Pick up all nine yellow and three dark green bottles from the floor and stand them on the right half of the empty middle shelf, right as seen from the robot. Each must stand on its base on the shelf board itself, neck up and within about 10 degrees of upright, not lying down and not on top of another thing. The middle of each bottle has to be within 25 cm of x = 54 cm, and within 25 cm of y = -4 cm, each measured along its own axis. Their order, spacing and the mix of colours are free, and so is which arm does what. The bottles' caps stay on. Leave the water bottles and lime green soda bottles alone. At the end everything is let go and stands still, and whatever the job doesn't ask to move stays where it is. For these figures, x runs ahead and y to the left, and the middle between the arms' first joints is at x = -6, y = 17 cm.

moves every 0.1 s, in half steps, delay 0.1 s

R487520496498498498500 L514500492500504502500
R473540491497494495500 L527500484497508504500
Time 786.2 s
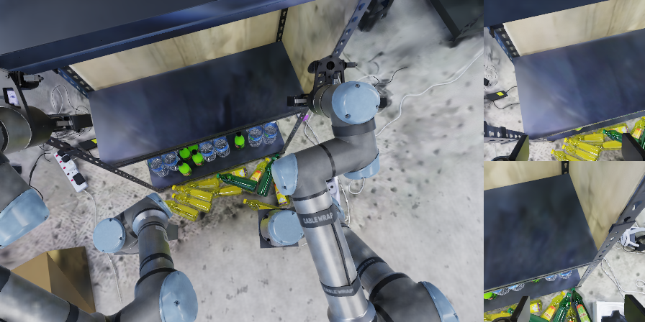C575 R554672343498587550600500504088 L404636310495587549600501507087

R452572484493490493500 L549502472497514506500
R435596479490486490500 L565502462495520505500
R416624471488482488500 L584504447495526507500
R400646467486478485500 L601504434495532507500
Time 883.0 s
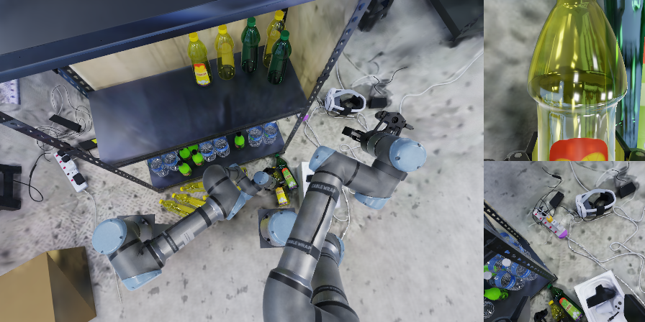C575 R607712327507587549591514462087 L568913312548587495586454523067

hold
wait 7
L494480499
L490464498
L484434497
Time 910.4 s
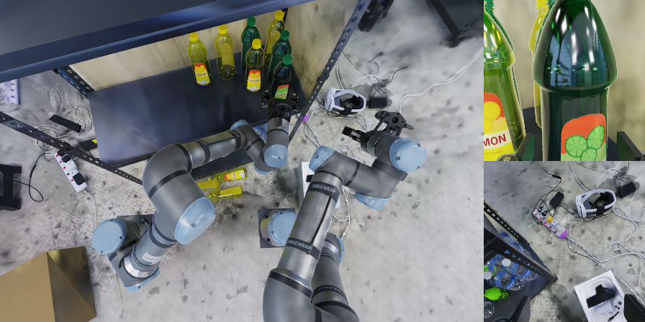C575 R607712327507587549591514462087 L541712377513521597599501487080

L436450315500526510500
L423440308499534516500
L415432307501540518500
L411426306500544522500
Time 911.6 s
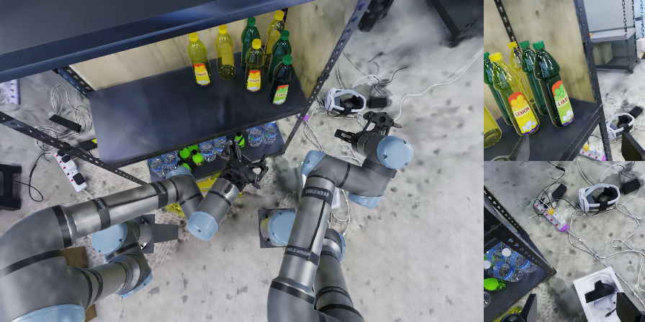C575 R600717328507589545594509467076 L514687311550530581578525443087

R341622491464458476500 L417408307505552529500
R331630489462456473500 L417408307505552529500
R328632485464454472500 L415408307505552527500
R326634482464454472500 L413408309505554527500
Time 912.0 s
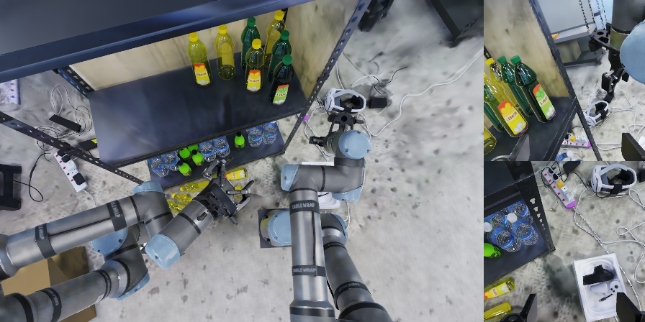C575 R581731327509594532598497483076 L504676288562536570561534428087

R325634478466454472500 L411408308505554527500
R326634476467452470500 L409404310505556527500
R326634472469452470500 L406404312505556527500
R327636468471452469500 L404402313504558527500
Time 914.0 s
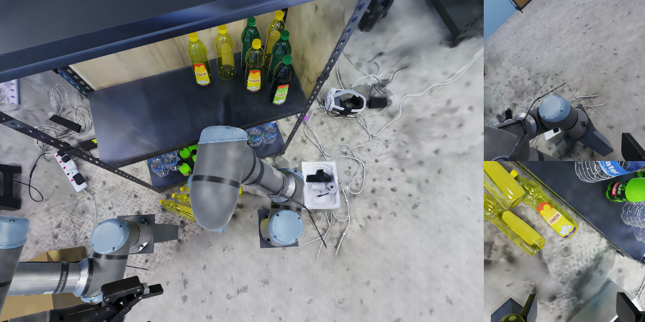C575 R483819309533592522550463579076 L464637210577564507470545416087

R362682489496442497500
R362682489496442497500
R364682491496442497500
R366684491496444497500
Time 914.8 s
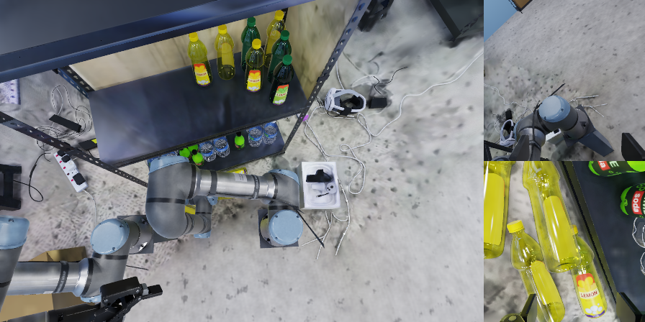C575 R449862306521592532507466594076 L464637210577563507470545416087

R401636495498458500500
R416618496498464500500
R442582496498474500500
R464552498500484500500
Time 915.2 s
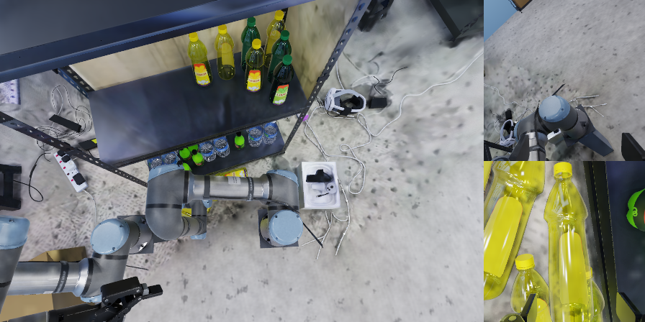C575 R437879306515593534490467594076 L464637210577563507470545416087

R480530499500490500500
R490514498
R496508499
R498504500
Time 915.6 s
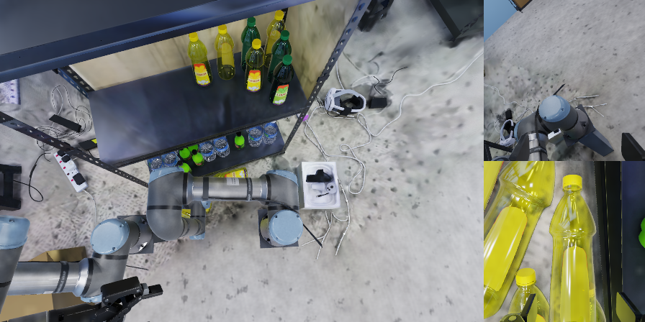C575 R433884306514593535485467593076 L464637210577564507470545416087

hold
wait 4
R507516505
R512532512502500500500
R517546519504500499500
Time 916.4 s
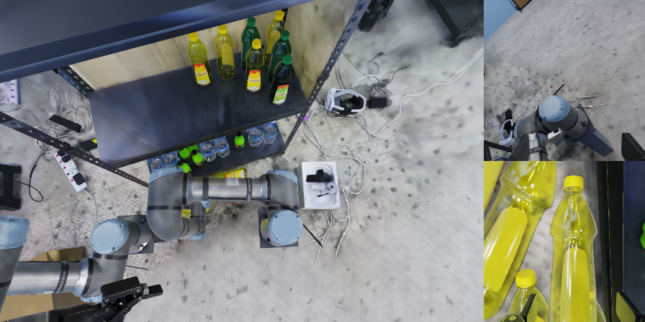C575 R433885306513593535484467593076 L464637210577564507470545416087

R520556524506500499500
R520560524506500499500
R520560524506500499500
R518558523
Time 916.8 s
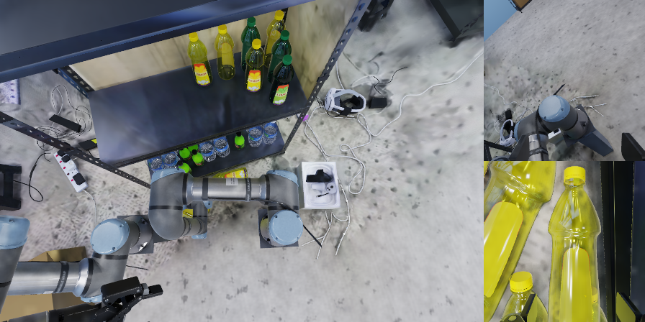C575 R435891308513592537484465592076 L464637210577564507470545416087

R516556525
R514552525
R512550522
R510548522
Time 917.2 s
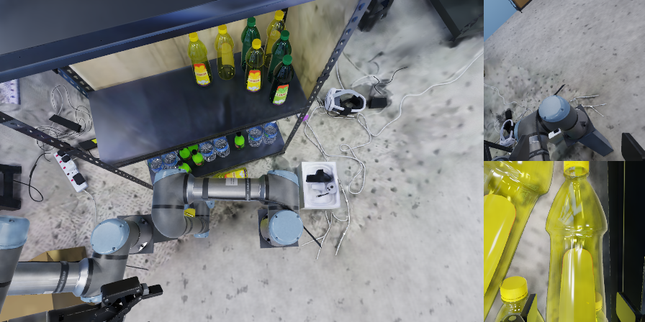C575 R437898311514591539484464592076 L464637210577564507470545416087

R509546520
R507542519
R507538517
R505534517
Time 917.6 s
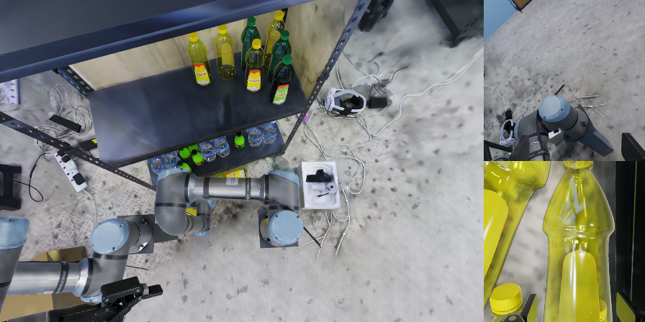C575 R438903313514591539484464592076 L464637210577564507470545416087

R506532515
R506528515
R504526513
R504522511
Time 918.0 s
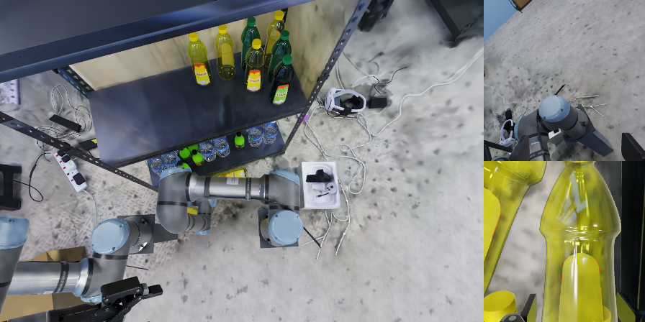C575 R439907315514591539484464592076 L464637210577564507470545416087

R505520509
R503514509
R501508508
R501504506500500500460
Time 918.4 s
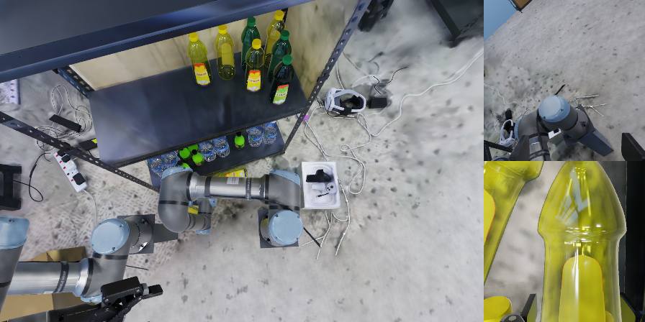C575 R439910316514591539484464592076 L464637210577564507470545416087

R501502504500500500460
R501502504500500500460
hold
R502496498500500500460
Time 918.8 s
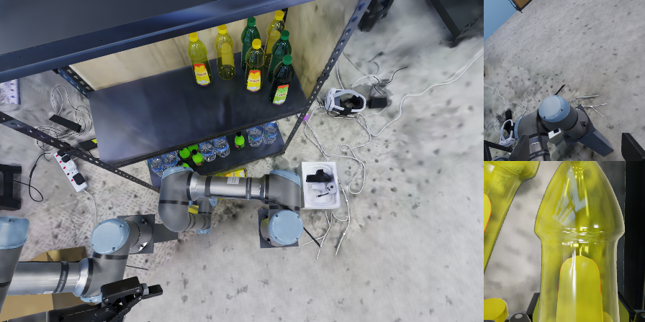C575 R439910316514591539483463592069 L464637210577564507470545416087

R502496500500500500460
R502496500500500500460
R502496500
hold
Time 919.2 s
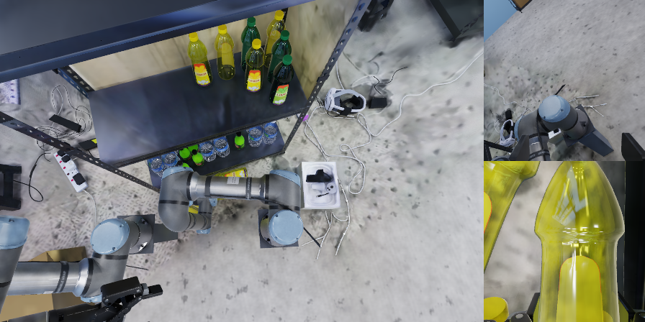C575 R439910316513591539483463592069 L464637210577564507470545416087

hold
hold
hold
hold
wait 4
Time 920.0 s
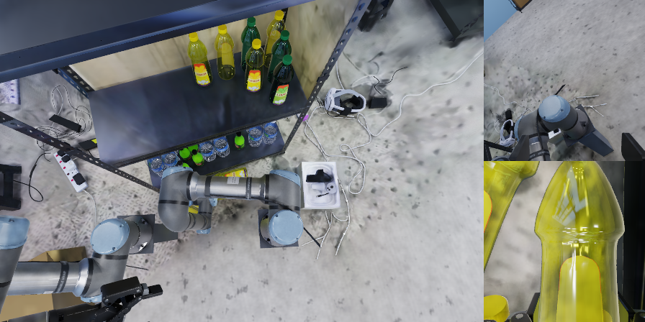C575 R440909316514591539483463592069 L464637210577564507470545416087

hold
R499484496
R497466493
R494438487
R489414480
R488384474502502502490
R489360468501502504490
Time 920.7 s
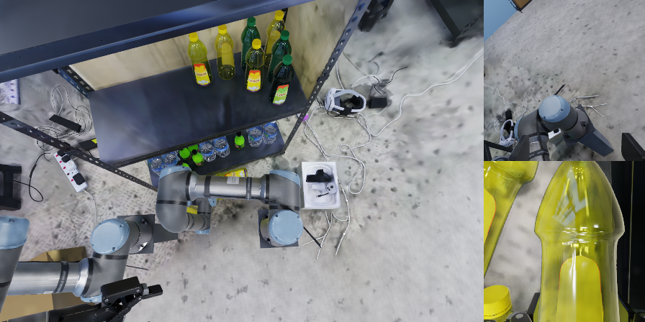C575 R439903315514591539484463592069 L464637210577564507470545416087

R492332464505502509490
R494312462506504513490
R494296462507504517490
R496286463509506520490
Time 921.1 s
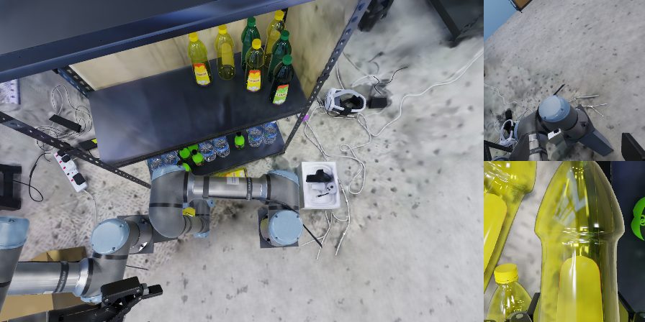C575 R438884311511591540486461591069 L464637210577564507470545416087

R500282465510506522490
R501278468510508524490
R503278470512508526490
R505276470511508528490
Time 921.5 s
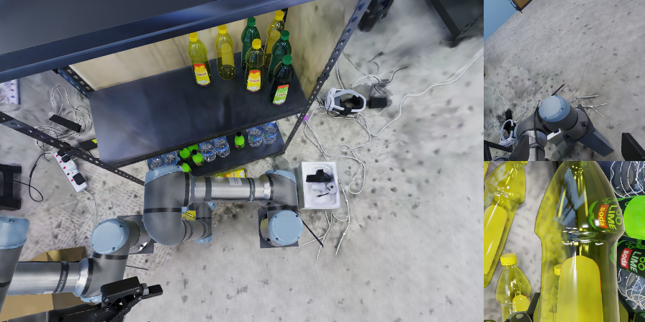C575 R437858307505590544492457590069 L464637210577564507470545416087

R507276473513508529490
R508276475513508531490
R508276477513510531490
R512278480513510531490
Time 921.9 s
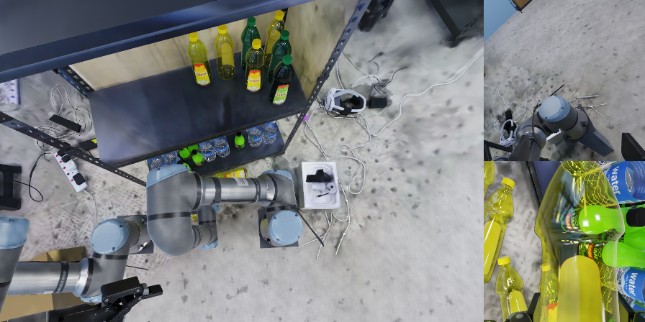C575 R437831304496587548500452588069 L464637210577564507470545416087

R511278484513510533490
R512276488514510535490
R514276492514508537490
R516276499514508537490
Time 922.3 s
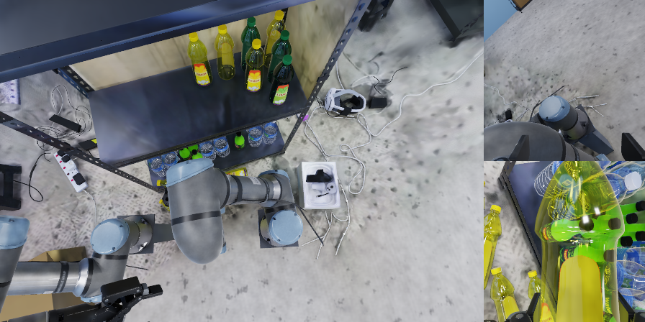C575 R438803302486583553511448585069 L464637210577564507470545416087

R517278505516510539490
R520278512515510541490
R520280524515512543490
R523280532515512543490
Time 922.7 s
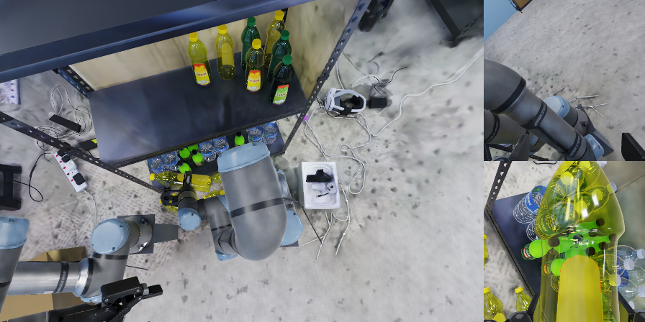C575 R440776302475577559523445581069 L464637210577564507470545416087

R526284549515514545490
R528286562517516545490
R534292577516518547490
R537296590518520550490
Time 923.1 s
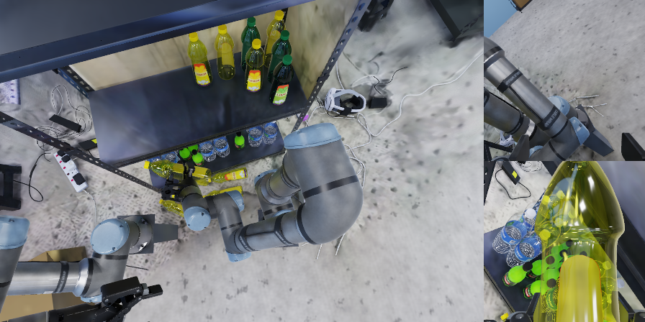C575 R443750307465567565537446575069 L464637210577564507470545416087

R543302605518522552490
R547308616519524554490
R557320627521526556490
R566328637520528558490
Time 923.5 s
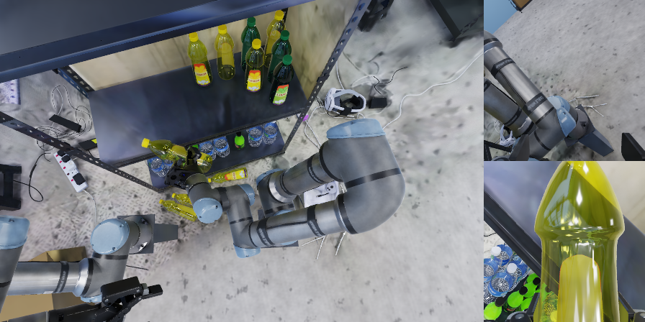C575 R447726319459554573554450568069 L464637210577564507470545416087

R579346643524530561490
R592364648526532561490
R604392640528532562490
R614412631528532560490
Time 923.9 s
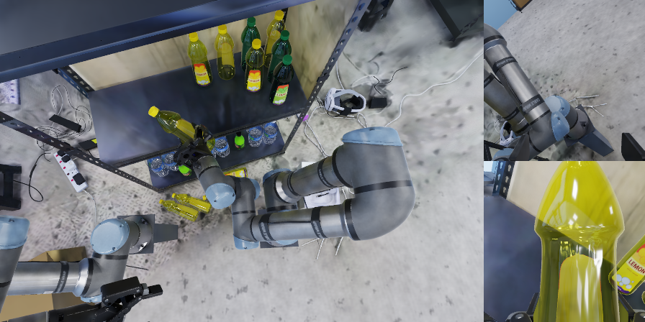C575 R455707336456536582573461556069 L464637210577564507470545416087

R627438613531532558490
R637458601531530558490
R652480583531532558490
R665498569531532558490
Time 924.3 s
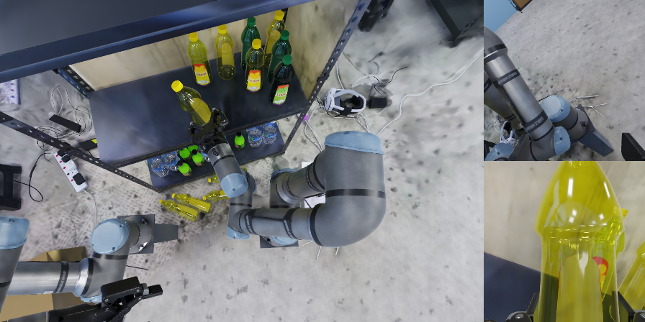C575 R469698350461516591587474542069 L464637210577564507470545416087

R671522566527532555490
R678540565523532553490
R641546579517526542490
R600548592513520531490
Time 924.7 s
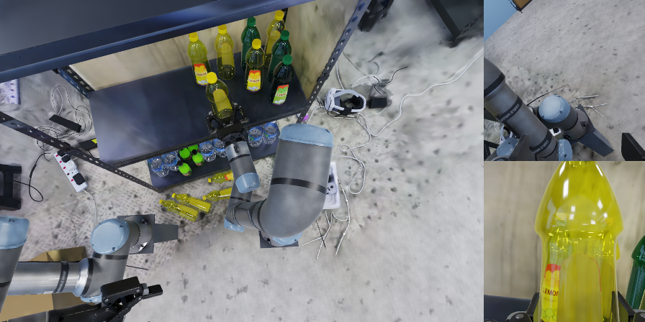C575 R487700359471498596596491528069 L464637210577564507470545416087

R553536594507512517490
R516524594505506509490
R502514571
R496508548
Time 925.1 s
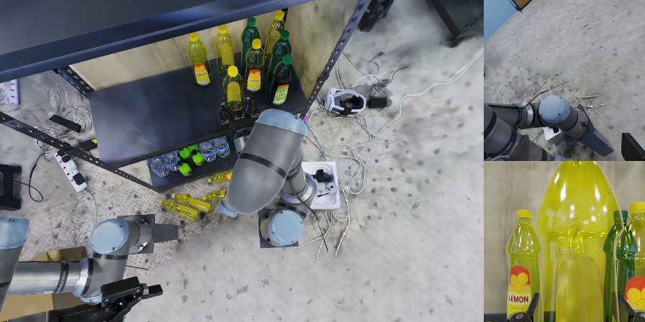C575 R496704369478492597598499522069 L464637210577564507470545416087

R495504528
R498504514
R497502506
hold
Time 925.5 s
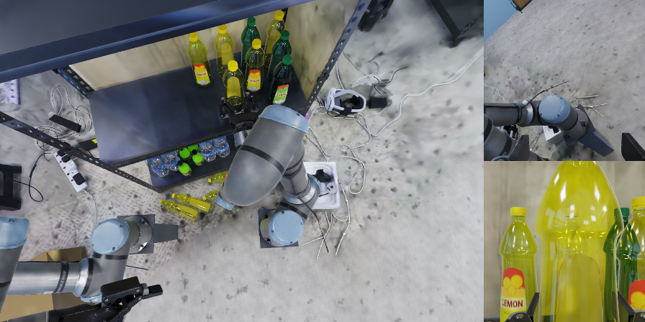C575 R496704374479491597598500521069 L464637210577564507470545416087

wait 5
R497504516
R495506532
R492510547
R490512559
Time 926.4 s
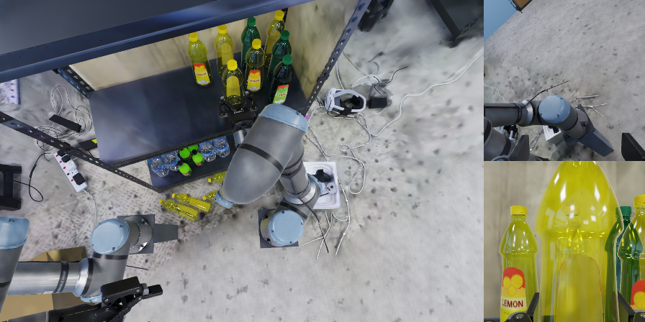C575 R495705375478491597598500522069 L464637210577564507470545416087

R489514563
R489516565
R488518561
R488518557
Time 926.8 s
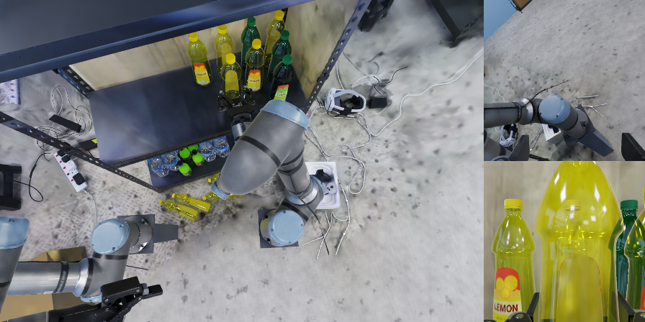C575 R494707383478491597598500522069 L464637210577564507470545416087

R489518553
R492518547
R493518541
R494518537
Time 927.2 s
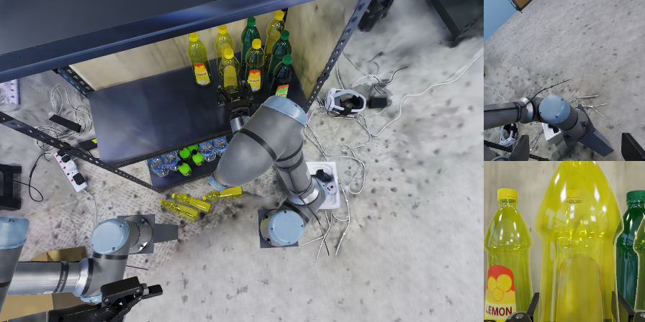C575 R492709389478491597598500522069 L464637210577564507470545416087

R495518532
R496518526
R497516518
R500516510
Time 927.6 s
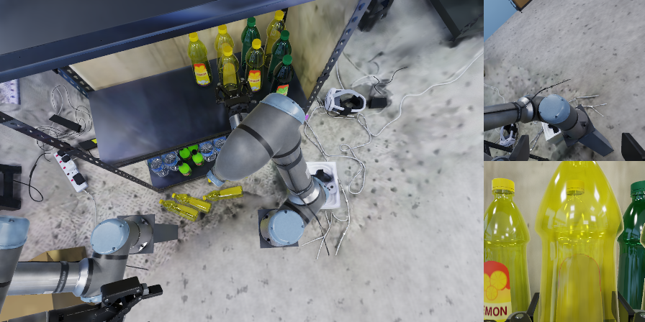C575 R491711393478491597598500522069 L464637210577564507470545416087

R501512506500500498514
R502508502500500498513
R502504500500500498513
R502502500500500500513
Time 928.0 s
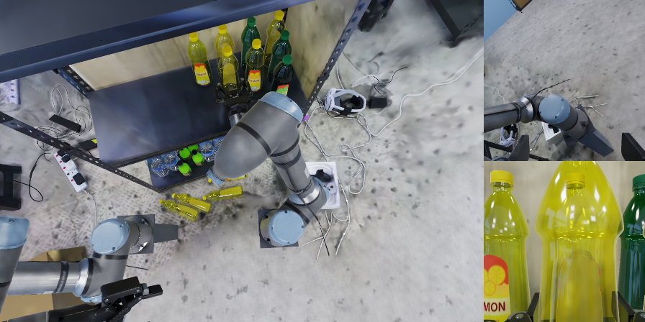C575 R491713394478492597598499522070 L464637210577564507470545416087

R502500500500500500510
hold
hold
hold
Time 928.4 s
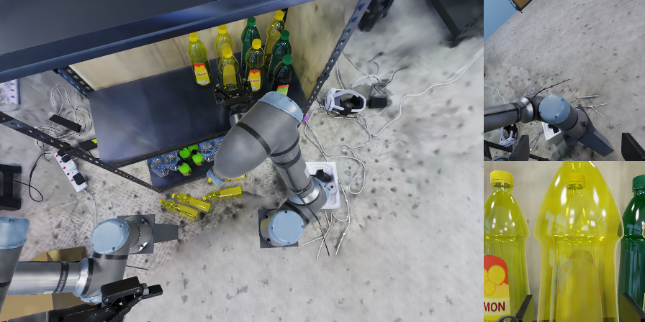C575 R491713394478492597598499522082 L464637210577564507470545416087

R504502476
R508502455
R516498418
R521490388
R491494361501494494500
R460500343502486490500
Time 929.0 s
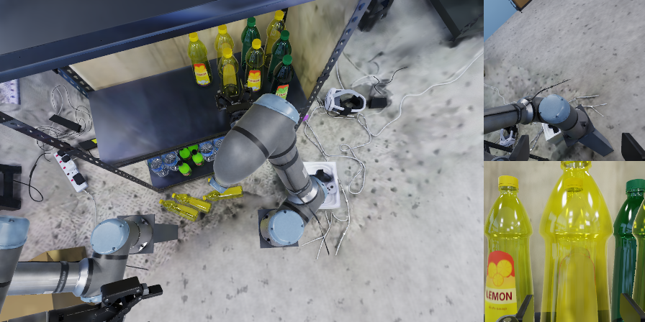C575 R493713385478492597598499522082 L464637210577564507470545416087

R416512341501478484500
R383522344502472478500
R357534350500468474500
R344544356501464472500
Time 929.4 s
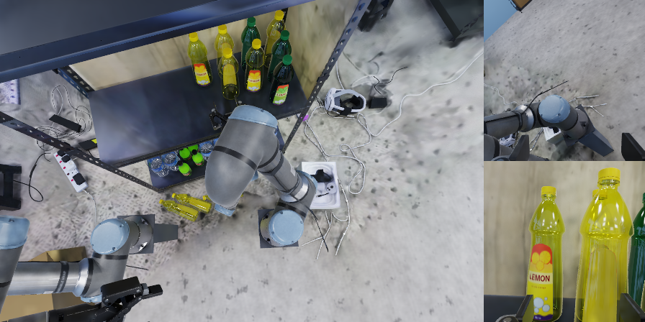C575 R484714367470493595595493529082 L464637210577564507470545416087

R338554359499462469500
R337562361499462467500
R341574359498462465506
R346584358498462463506
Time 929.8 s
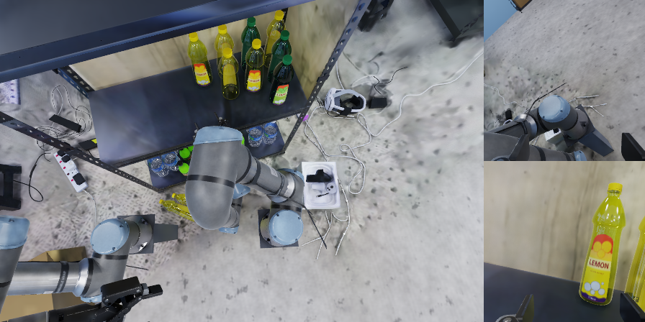C575 R465720350456498590588482543082 L464637210577564507470545416087

R356598356497462461506
R366610355495464459506
R380628360491466456500
R393642366490468454500
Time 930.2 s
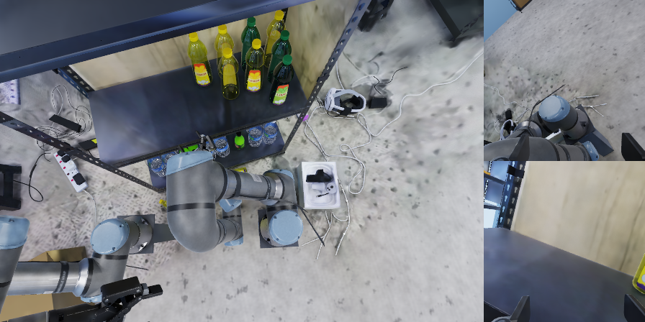C575 R447732333443508582576469557088 L464637210577564507470545416087

R409662379486470451500
R421678391484472449500
R439694408481476444500
R454706423480478442500
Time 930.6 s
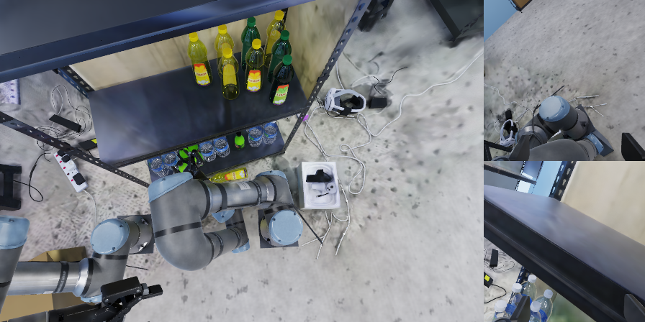C575 R435750318436524573561459568088 L464637210577564507470545416087

R474714437476480437500
R489720445475482435500
R508722455471484434500
R521724463469488432500
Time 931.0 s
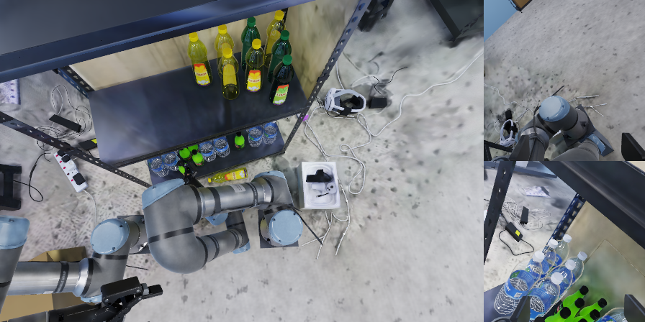C575 R431775310439547564543452576088 L464637210577564507470545416087

R536724470467488431500
R545722473467490429500
R555720477467490429500
R561718478467490429500
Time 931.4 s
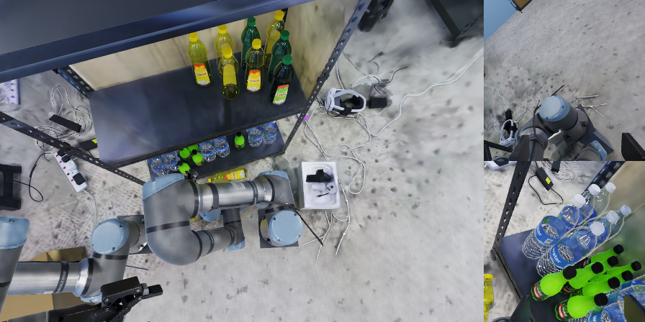C575 R434802306453570553525453585088 L464637210577564507470545416087

R566716481465490429500
R570714482465490429500
R574712484465492429500
R576710485465492429500
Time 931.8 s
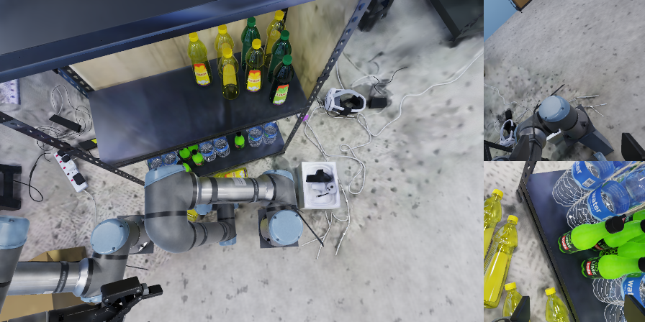C575 R442829304475588541508460591088 L464637210577564507470545416087

R580708485465492429500
R581708488465492429500
R583704488465492429500
R583700488465492431500
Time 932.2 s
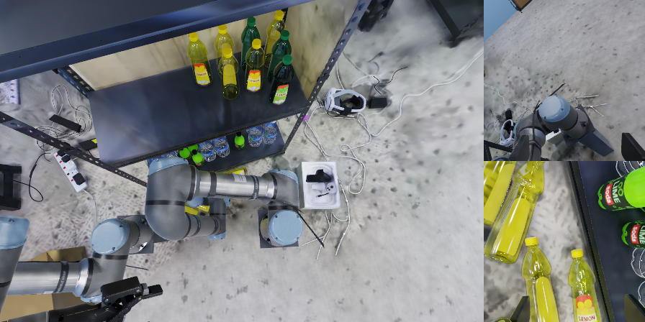C575 R451854302501596527495473596088 L464637210577564507470545416087

R579686489466492435500
R575670490468494440500
R564644493472494449500
R554622493477494456500
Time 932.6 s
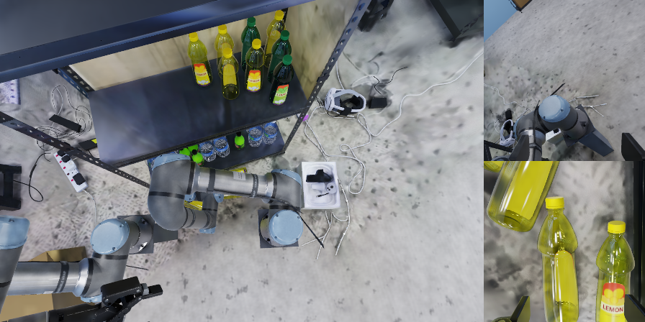C575 R460877301527595514487489598088 L464637210577564507470545416087

R537584496483496469500
R523554498489498480500
R513530498494498489500
R506514499
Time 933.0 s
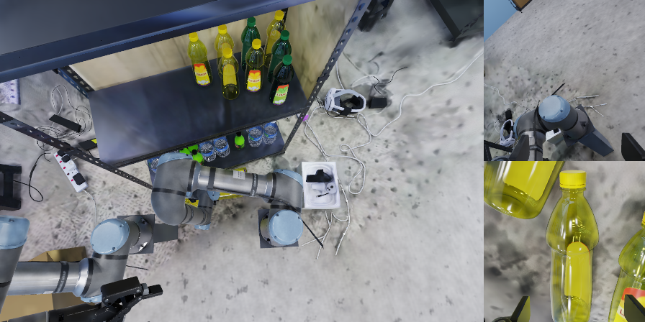C575 R466889301541591507484499599088 L464637210577564507470545416087

R502508500
hold
hold
hold
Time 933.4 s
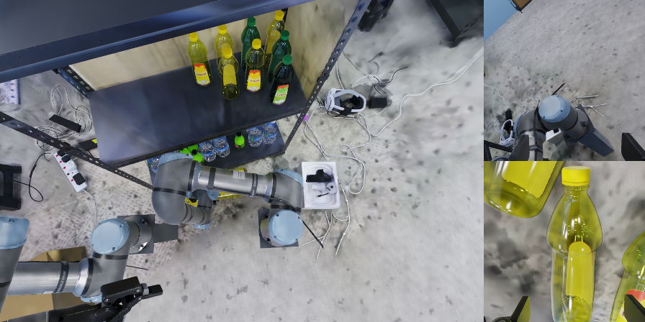C575 R466890301543590507484500599088 L464637210577564507470545416087

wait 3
R508514501
R516530503
R524544504
R528552505
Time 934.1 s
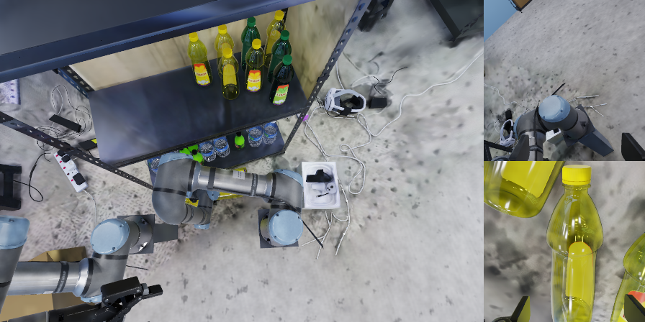C575 R467892301543590507483500599088 L464637210577564507470545416087

R530556505
R530556505
R528556505
R526554504
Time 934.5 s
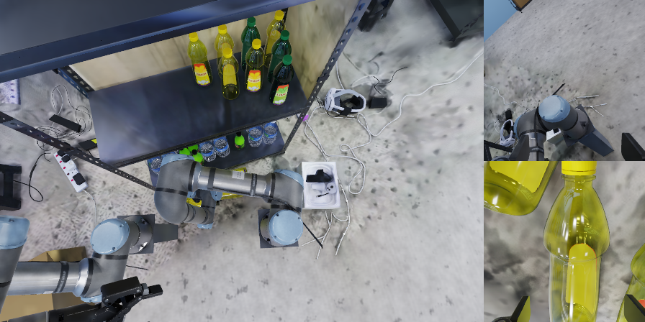C575 R470898301543590507484500599088 L464637210577564507470545416087

R526552504
R524550504
R522546504
R522544504
